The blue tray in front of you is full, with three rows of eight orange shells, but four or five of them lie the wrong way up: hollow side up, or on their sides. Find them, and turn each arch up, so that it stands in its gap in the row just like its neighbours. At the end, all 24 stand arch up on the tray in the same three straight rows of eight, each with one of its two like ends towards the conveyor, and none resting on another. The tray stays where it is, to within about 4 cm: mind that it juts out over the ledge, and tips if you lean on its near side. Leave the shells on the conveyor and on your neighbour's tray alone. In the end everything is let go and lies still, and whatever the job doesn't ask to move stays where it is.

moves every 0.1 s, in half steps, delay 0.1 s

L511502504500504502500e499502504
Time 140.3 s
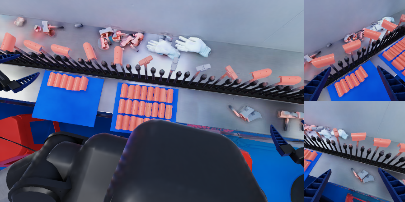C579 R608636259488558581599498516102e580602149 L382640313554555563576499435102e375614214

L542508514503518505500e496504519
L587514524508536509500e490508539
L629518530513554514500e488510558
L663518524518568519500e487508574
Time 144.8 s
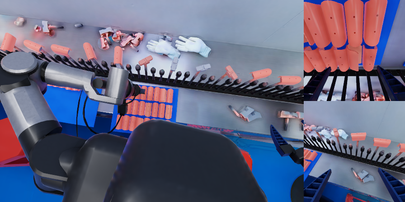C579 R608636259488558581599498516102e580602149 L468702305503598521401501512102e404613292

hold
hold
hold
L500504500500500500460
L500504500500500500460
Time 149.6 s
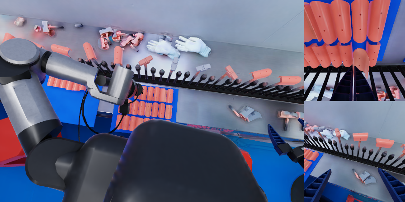C579 R607639261483556581598500520102e582604150 L471698305503598522401500512002e410603297

R466540532508482510500e523542524
R457546538509480512500e527546529
R448552542509476514500e530548536
R438554544509472514500e532550544
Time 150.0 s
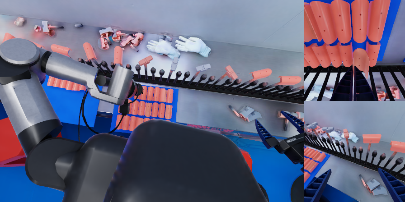C579 R600647267469550581594506533102e586613155 L471698305503598522401500512002e410603297

R426556545509468514500e533552550
R416556547509466512500e533550556
R409558544506464511500e531548561
R402558537508462509500e530544565
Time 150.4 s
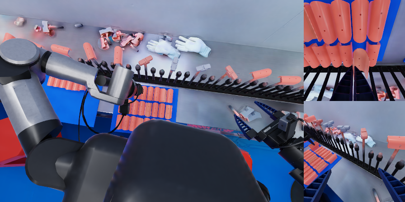C579 R584659276447542574584511553102e593622165 L471698305503598522401500512002e410603297

R398556532508460507500e529540567
R397556524505458505500e528534572
R399554516507458503500e526528572
R403554506506460501500e523522571
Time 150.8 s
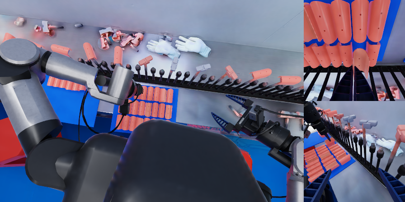C579 R564670282427536558565510576102e598630179 L471698305503598522401500512002e410603297

R411552497504460499500e521516569
R420550489505460495500e519512568
R431548484505464495500e515508562
R442546480503466493500e513504559
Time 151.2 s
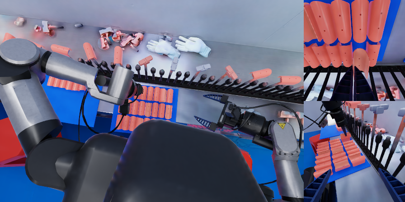C579 R547681281414535537542505591102e602633192 L471698305503598522401500512002e410603297

R456542477503468493500e511500553
R467538479503472493500e510498547
R475532479501478494500e508496537
R484526481501482496500e506496529
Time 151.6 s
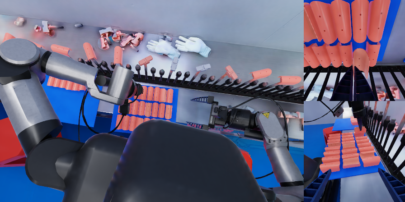C579 R538689276410539520522501598102e604634202 L471698305503598522401500512002e410603297

R491520486501486496500e505496522
R496512493502492498500e503498512
R499504496e501498504
hold
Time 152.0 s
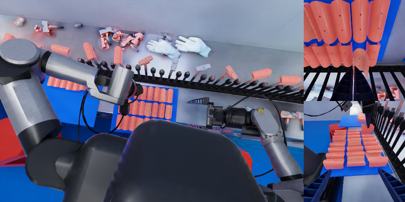C579 R536692274409540513514500599102e605633206 L471698305503598522401500512002e410603297

hold
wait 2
L514500499500500498499e509504504
L556502492502502491499e534516513
L612500478503504483499e569532524
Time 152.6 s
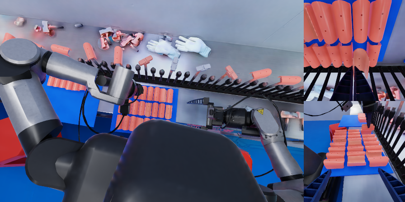C579 R536693273409540513514500599102e605633206 L473698304504598522401501511002e412604298

L655494459503506477499e598542528
L681488439500506471499e619548521
L689480417497506468499e629548511
L679472402495504468499e629544499
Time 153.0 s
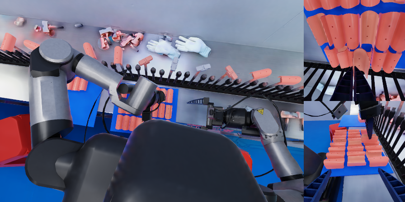C579 R536693273409540513514500599102e605633206 L504697294521595522403519513002e430612302

L655468395492502471499e618538487
L620470409493502477499e592528482
L573478441495502487499e558518485
L530490477e523506493
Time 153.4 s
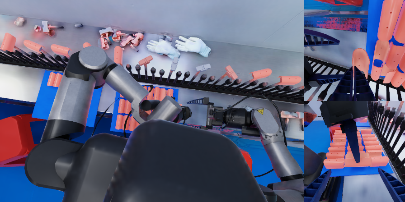C579 R536693273409540513514500599102e605633206 L532691276538591517408537513002e451619300

L508496498
hold
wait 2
L512496499
L522494497
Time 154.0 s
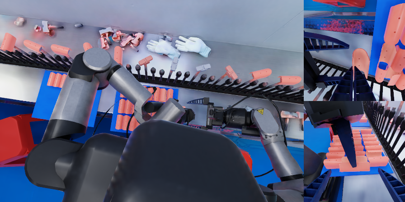C579 R536693273409540513514500599102e605633206 L534691274539591516408538513002e454619300

L528490496
L528490496e535462501
R500500500500500500490 L528488496498502500499e535454503
R500500500500500500490 L526488498
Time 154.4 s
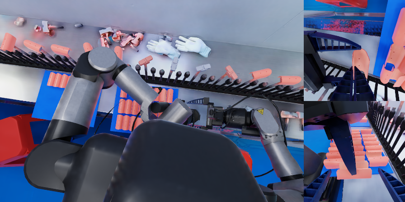C579 R536693273409540513514500599100e605633206 L539689273539591515408538512002e459616299

R500500500500500500488 L520492500
R500500500500500500492 L516494497
R500500500500500500478 L508496498e514480499
R500500500500500500481 L503498497e510480500
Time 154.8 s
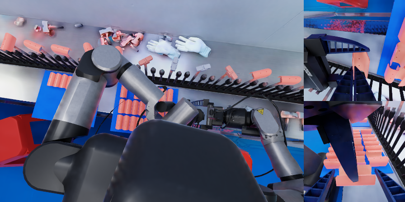C579 R536693273409540513514500599083e605633206 L543687273539591515408538513002e462612299

R500500500500500500489
R500500502500500498493
R500500502500500498493
R500500502500500500493
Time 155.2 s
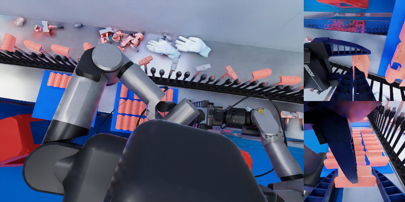C579 R536693273410541512513500599075e605633206 L543687273539591515408538513002e463610299

L498502500500500502514
L498500500500500502511
L496490501500500500507
L492478502
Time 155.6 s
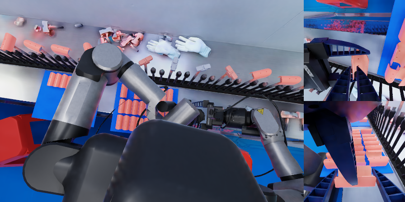C579 R536693273410541512514500599075e605633206 L542687273539591515408537513012e463609299

L489474504502500498532e493464508
L485476505502498498533e490462508
L480478504502500498521
L480480504
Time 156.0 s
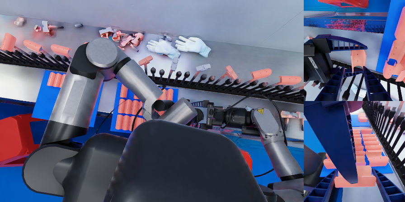C579 R536693274410541512514500599075e605633206 L540683273540590515409538513042e461605300

L482478504502500498500
L484478503
L491484504502498498500e493474504
L493486504e492472502
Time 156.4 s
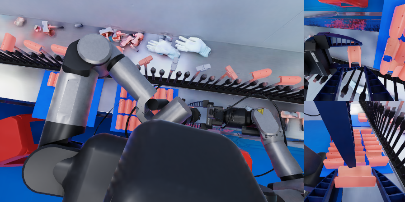C579 R536693274410541512514500599075e605633206 L536679273541590516409539513044e458602301

L488486503502500498500
L488486503
L495492503
R500500500458520505490 L498490502
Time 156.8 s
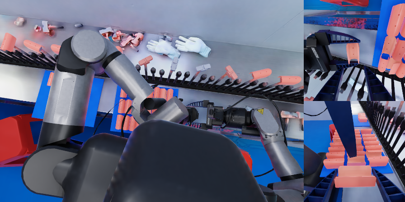C579 R536693274410541512514500599075e605633206 L534677274542589516409540513044e456598302

R500500500419538511490 L496488501
R502502498406540512490 L496486501e496476501
R502504498406540512490 L497488503e498474500
R502504500448522505490 L498492502
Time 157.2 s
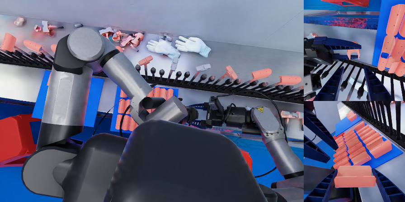C579 R536692274409540513535554577075e607630209 L534675274542589516410541513044e455596302

R502504498446524505490 L496494501
R502502498422536511490 L496492501
R503504497448522507490 L498492502
R503504497444524506490 L500492502
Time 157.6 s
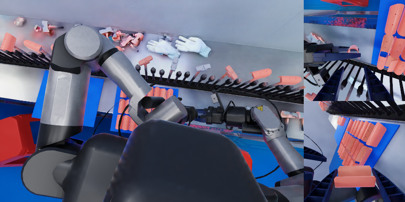C579 R536692274409540513542583536075e608628211 L533674274542589516409540513044e455594302

R502502500416538510490 L498492500
R502504498406542512490 L500494500
R502504498406540512490 L502498502
R503504497417536512490 L504502501
